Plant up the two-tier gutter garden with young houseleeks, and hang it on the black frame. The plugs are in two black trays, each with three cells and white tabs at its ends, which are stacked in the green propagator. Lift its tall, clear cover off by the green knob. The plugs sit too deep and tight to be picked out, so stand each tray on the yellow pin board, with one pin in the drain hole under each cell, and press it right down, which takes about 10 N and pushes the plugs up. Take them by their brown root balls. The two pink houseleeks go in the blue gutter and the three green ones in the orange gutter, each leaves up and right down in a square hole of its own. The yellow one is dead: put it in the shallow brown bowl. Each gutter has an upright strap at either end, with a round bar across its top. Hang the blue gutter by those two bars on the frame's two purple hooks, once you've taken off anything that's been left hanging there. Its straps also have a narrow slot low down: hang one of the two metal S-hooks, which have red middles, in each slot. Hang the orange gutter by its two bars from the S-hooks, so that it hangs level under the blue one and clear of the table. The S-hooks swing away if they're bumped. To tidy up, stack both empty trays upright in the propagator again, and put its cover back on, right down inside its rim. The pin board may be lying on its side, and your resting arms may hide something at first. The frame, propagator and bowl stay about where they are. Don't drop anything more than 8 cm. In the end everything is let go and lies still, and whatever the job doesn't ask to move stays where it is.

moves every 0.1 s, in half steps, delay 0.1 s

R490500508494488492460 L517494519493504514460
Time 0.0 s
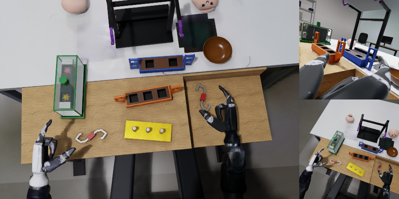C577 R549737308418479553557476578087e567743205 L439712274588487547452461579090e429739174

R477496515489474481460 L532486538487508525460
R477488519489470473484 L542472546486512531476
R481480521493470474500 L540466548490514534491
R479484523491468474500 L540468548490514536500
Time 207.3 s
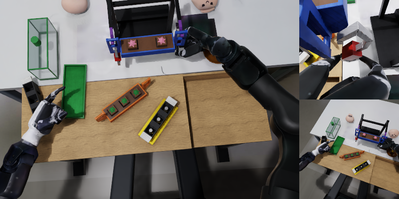C577 R520723349430569484493515599033e584672281 L436714301588458522488526596075e392712204

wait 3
R500500498
R498500496502502500490
R498500490
R503498486e512478499
R507498482e516470499
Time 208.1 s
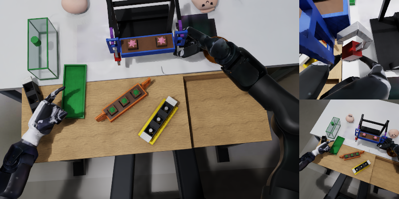C577 R519722349429569486493513599033e584671281 L436714301588458522488526596075e392712204

R509488484
R505482486
R507492484
R507500488504500502490e510476498
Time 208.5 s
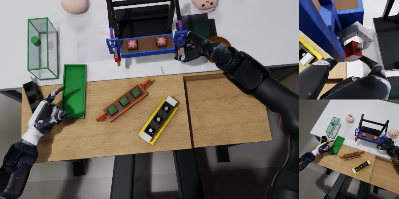C577 R520721345429569486493513599033e588667281 L436714301588458522488526596075e392712204

R506506492508500502490e506476498
R504500498512500501490
R500498500512500501490
R502510502512498501490
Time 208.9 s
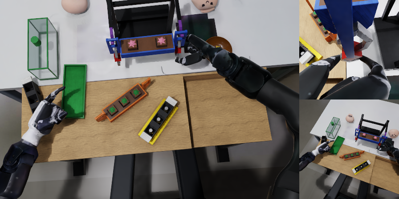C577 R520723344428569489494509599033e589665280 L436714301588458522488526596075e392712204

R502516504514498501490
R504516502508500500490e496496502
R502516500508500500490e492494504
R498506508512500501490
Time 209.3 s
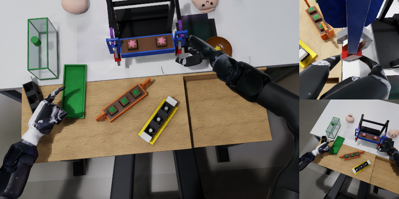C577 R521724344427569494493501600033e590666280 L436714301588458522488526596075e392712204

R496506510514500501490
R498510504510498500490
R500512498
R502508498
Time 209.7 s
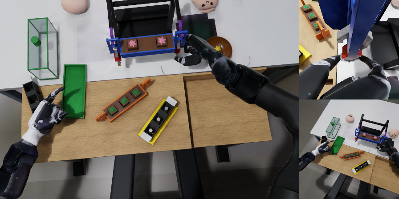C577 R520725346426568500493493599033e589667280 L436714301588458522488526596075e392712204

R502504500
hold
hold
hold
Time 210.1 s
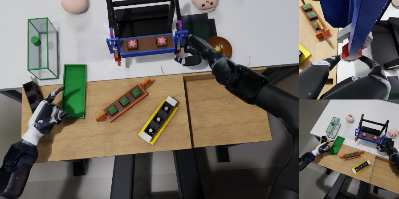C577 R520725346427568500493492599033e589667280 L436714301588458522488526596075e392712204

hold
hold
hold
R500502500500500500531 L510512494499498514468
R500502500500500500531 L519524489501496528468
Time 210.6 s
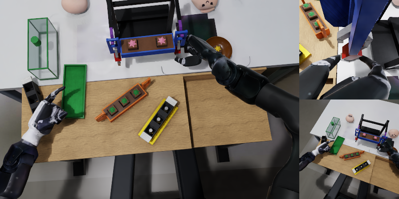C577 R520725346427568500493492599033e589667280 L436715301589460523487525596069e392712204

R514494499500500500522 L523528483500496534488
R530488497500500500506 L523528483500494536500
R546480494 L523526483500494536500
R557476491 L525526483500494534500
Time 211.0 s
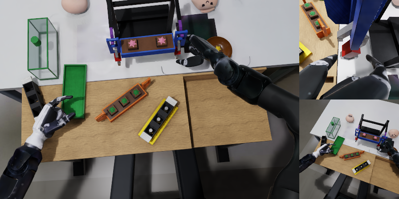C577 R523725345427568500493492599054e592666279 L441720298595482526477520595047e390710202

R546470468 L523524483500494532500
R535464448 L523522483499496530500
R522472455 L517516489499498522500
R522470453 L512512491501498520500
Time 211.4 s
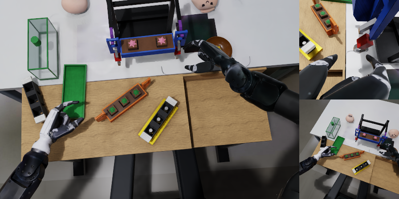C577 R528720338426568499492492599054e600661275 L445725296595504530470514594047e390709201

R521470443 L512514493501496522500
R519466433498498500500 L516514491499496522500
R513466433498496498500e529450475 L518514491501496524500
R505466434500494496500e519446481 L520512491503498524500
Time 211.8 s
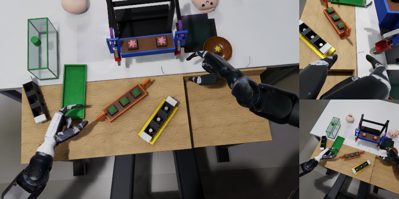C577 R530715328427568498490492599054e607657271 L447728294593517532466510593047e389709202

R491460436502492496500 L520514491501498522500
R466466448502486492500 L520516493501496522500e495486528
R450484454501480488500 L520516495501496524500e494482536
R444490461501478488500 L514506499503498524500
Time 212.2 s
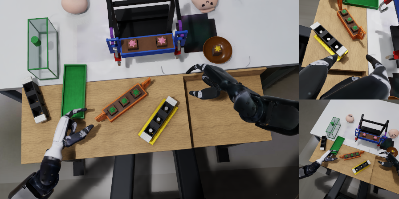C577 R528711314431572493483493598054e608648269 L451735291587535535462504592047e390709204

R436498459497476488500e437456529 L512508511507498516500
R432502461493476488500e422450532 L519528513504500508500
R424490466494476490500 L523542511500500504500e512508537
R419496474492476494500 L518524507e502492536
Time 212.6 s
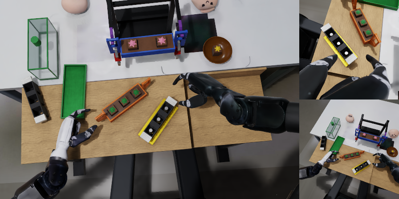C577 R518713307440577481469499595054e598642274 L453739292582544536461497592047e390709208

R425516478482478493500 L507496512
R441522483484484493500e421484524 L499484514
R453530510494486494500e423492522 L498494506
R458536536504482490500 L498498502e493478522
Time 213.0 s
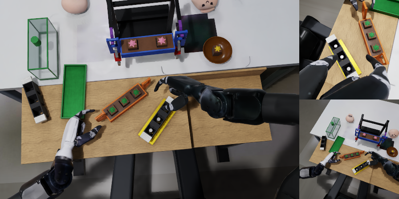C577 R507716304446577467458509590054e585640279 L455741292582545536461497592047e391708213

R460542550506482492500 L498498502e491474526
R466550546506484492500 L496492508
R476556547506488490500 L496490508
R476554545504488492500 L500504496
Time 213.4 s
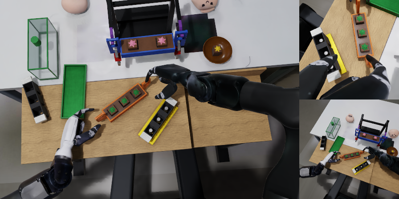C577 R501722314454582466449507586054e574645283 L455740293582544537461496592047e390705215

R481536525502492496500 L500506494e495482518
R485536521502492496500 L500502498e495480520
R487534523502490494500 L498496506
R487534527504494494500 L498494506
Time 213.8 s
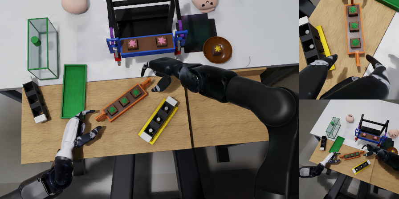C577 R498728320458584466444506582054e568651285 L455741292582545535461498592047e389704217

R487528515502494498500 L500504498
R492526504 L500504496
R498528500 L500504496e497486514
R500526498 Le497486514
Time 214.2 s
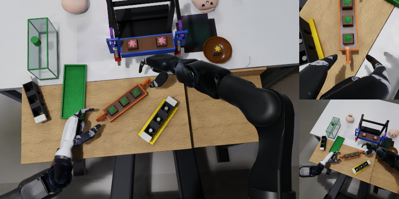C577 R496733325461586467441505581054e563657285 L455741293582544537461497592047e389703218

R500522498 L500496504
R500520498 L498496504
R500520498
R500520498 L500504498
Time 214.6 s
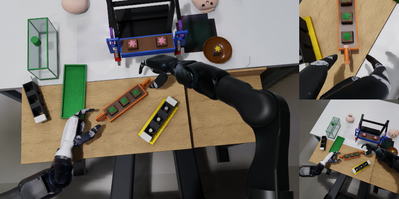C577 R496737325461586467441505581054e563660285 L455740293582544536461496592047e389702219

R500514498
R500508496
R500504498
hold
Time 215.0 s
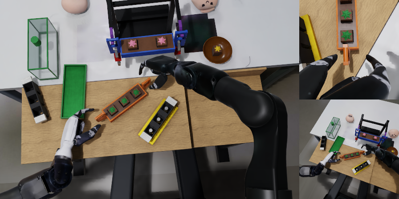C577 R496739325461586466441505581054e562662285 L455740293582544537461496592047e389701219

hold
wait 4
R500512500502500498500 L506510502
R500522500 L512518505
R500522498 L514518503
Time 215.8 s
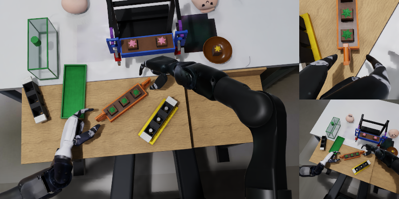C577 R496740325462586466441505580054e562663285 L454741293581545537460496592047e389702219

R500520498 L518514501
R498518502 L516514503
R498516502 L516516503
R498518500 L516516501
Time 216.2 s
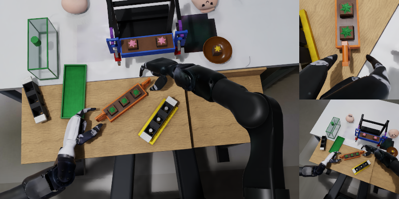C577 R496744325462586466441505580054e561666285 L456744294581545537460496592047e391704220

R498516500 L516514501
R500516500 L516514501
R500510498e506516498 L512510501
R500506500e506512498 L510504498
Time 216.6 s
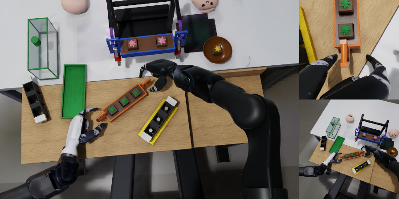C577 R496747325462586466441505580054e560668285 L457746295581545537460496592047e392706221

R502504500 L508502498
L506502498
L506502498
L506502498
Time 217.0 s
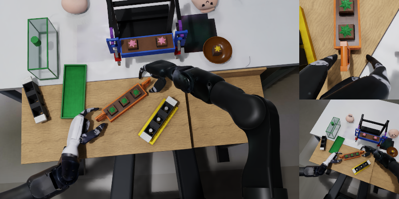C577 R496747325462586466440505580054e561669285 L458747295581545537460496592047e393706221

L506502498
hold
hold
hold
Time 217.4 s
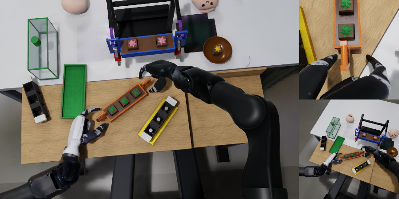C577 R496748325462586466440505580054e561669285 L459747295582544537461496592047e393707221

hold
R500498500500500500460 L500500500500500500460
R500498500500500500460 L500500500500500500460
R500500500500500500467 L500500500498500500482
R500500500500500500485 L500500498498500500495
